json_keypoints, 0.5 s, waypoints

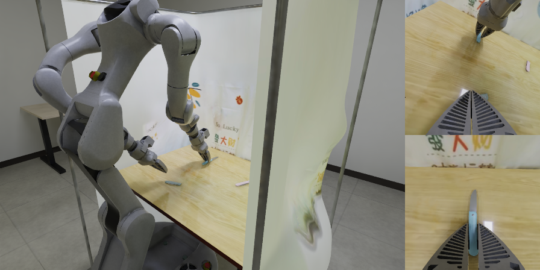R 487 42 22, 50 0 -86, -1 -100 0, 18. L 153 61 77, 65 -17 -74, 15 -93 34, 0. Camera -609 -835 702, 72 60 -34, 64 -77 0
{"right": {"points": [426.9, 42.0, 125.5, 487.5, 60.4, 21.9, 487.3, 22.6, 21.9]}, "left": {"points": [74.6, 80.6, 166.2, 154.1, 51.3, 80.6, 151.2, 69.9, 73.9]}}

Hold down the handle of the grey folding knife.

{"right": {"points": [413.3, 39.8, 144.6, 473.5, 71.7, 41.1, 474.0, 9.5, 40.9]}, "left": {"points": [75.9, 85.2, 160.4, 153.9, 52.8, 74.6, 150.7, 71.1, 67.1]}}
